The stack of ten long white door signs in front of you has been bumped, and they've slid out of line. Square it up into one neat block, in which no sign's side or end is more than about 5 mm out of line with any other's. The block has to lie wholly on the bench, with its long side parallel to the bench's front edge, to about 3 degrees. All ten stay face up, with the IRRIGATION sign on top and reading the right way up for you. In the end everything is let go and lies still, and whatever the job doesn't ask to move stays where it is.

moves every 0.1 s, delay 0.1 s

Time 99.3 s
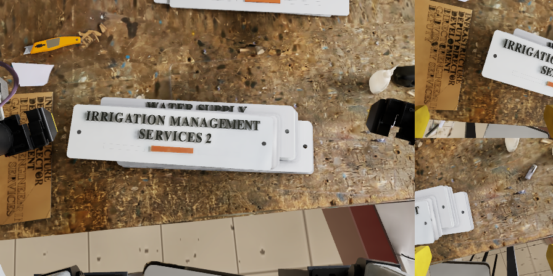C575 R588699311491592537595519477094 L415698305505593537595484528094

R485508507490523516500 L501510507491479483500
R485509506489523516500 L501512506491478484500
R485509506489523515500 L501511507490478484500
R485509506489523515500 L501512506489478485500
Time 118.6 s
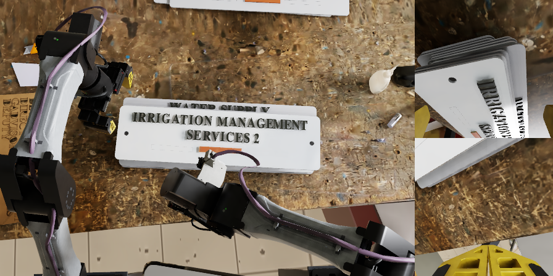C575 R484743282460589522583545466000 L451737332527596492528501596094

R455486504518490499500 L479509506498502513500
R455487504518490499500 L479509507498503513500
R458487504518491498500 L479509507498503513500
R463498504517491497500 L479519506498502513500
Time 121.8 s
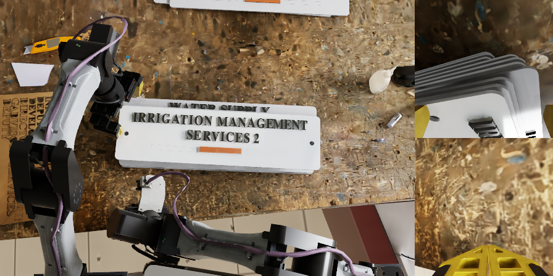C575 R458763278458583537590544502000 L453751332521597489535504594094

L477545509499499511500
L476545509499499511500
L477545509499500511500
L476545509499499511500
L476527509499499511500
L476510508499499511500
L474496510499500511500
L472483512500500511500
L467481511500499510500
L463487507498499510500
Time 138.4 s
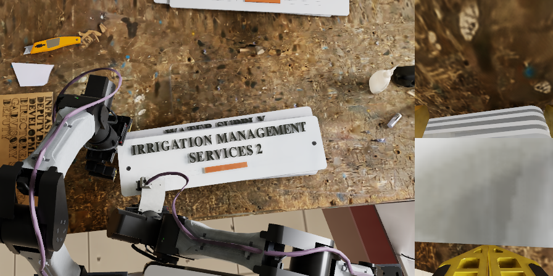C575 R458764277459584536590543502000 L446764310514598488522508597095

R515531521499502492500 L495509490496500504500
R516531525499502491500 L495509490496500504500
R518531525499501490500 L495508489496500504500
R518531523499501489500 L495508489495500504500
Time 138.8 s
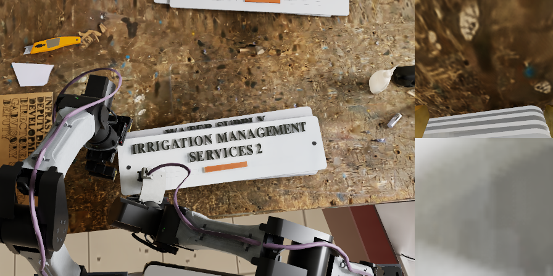C575 R457764284459583538590544500000 L446764310514598488522508597095

R520530524500501489500 L494507489495500504500
R521530525500502489500 L494507489495500504500
R522529519499502489500 L494507489495500504500
R522528521501504490500 L494507485493501504500
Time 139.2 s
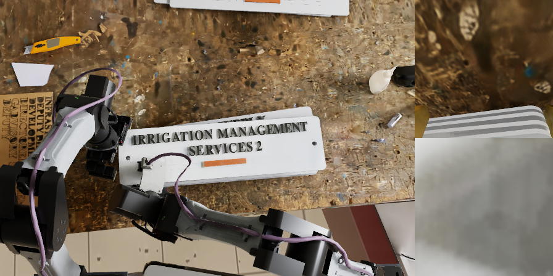C575 R457764289459583538590544501000 L446764310514598489522508597095

R522526526503506490500 L494507481492501504500
R523524529504507491500 L494507478491501504500
R523524529504507491500 L494508478491501504500
R523523532505508491500 L494508476490501504500
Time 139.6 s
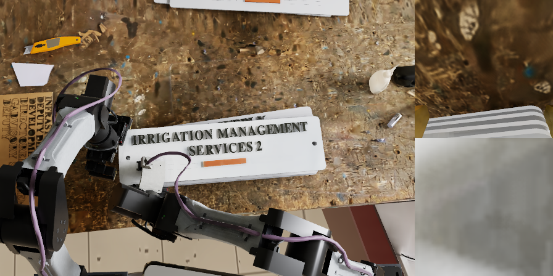C575 R457764289459583537590544501000 L446764310514598489522508597095

R524522534506509492500 L494508474489501504500
R525520537506510492500 L494508472488501504500
R525519539507510492500 L494508470487502504500
R525518542508511492500 L494508468486502504500
R526518542508511492500 L494508467486502504500
R526517542508511492500 L494508468486502504500
R526517541508511492500 L494508468486502504500
R526517541508511492500 L494508468486502504500
R526517541508511492500 L494507468486502504500
R526517541508511492500 L494507468486502504500
R526516541508511492500 L494507468486502504500
R500500500500500500500 L500500500500500500500
hold
R501501502
R501501503
R501501503
R501501503
R501501503
R501501503
R501501503
R501501503
R501501503
R501501502
R501501502
R501501502
R501501502
R501501502
R501500502
R501500502
R501501502
R501501502
R501501502
R501500502
R501497489 L499497506
R502495476 L498494513
R502477469 L498476517
R503460464 L498459520
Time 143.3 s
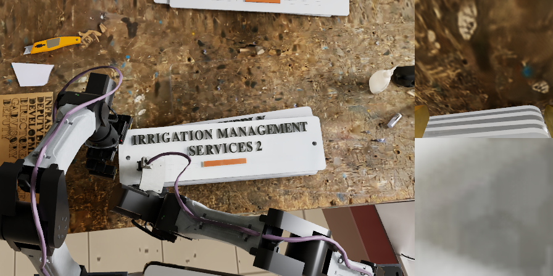C575 R458764288460583538590544500000 L447764311513598486522511597095

R505440468498499500500 L498439515504502499500
R505423476497499502500 L498428508504503499500
R519426492494502503500 L498433499506507498460
R536439500490504501500 L499438496508510497460
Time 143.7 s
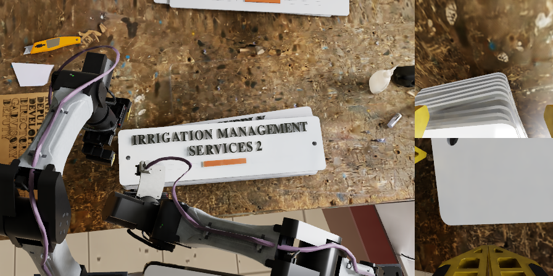C575 R458750285461583539590543498000 L447750317513598487523509597085

R548466504487505498500 L505455494510512496460
R548486503486504497500 L511470496511512496460
R545500496486502496500 L515480498512512496460
R542504492485501497500 L522485498513512495474
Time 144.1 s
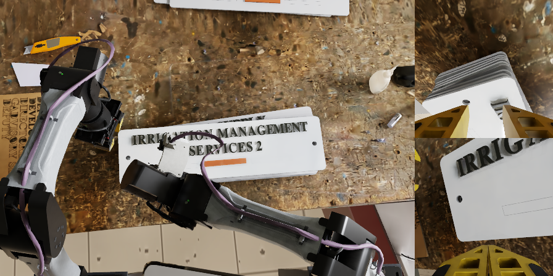C575 R472738294464585538589544485000 L448740314514599490532505595019

R539500493486501499500 L527486501515512495490
R537495494487501500500 L529485504516512494500
R537493496487501501500 L532484506517511494500
R537494496487500501500 L533484506517511494500
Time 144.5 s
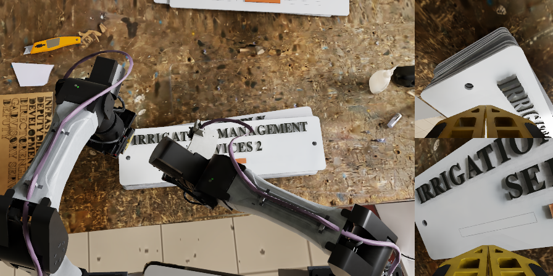C575 R486739300470590532588539473000 L455741311515599493543500590000

R537496495487499500500 L534484506517510494500
R536497494487499500540 L536484506518510494500
R535497494488499500540 L537484506518509494500
R535497493488499499540 L538483506518509494500
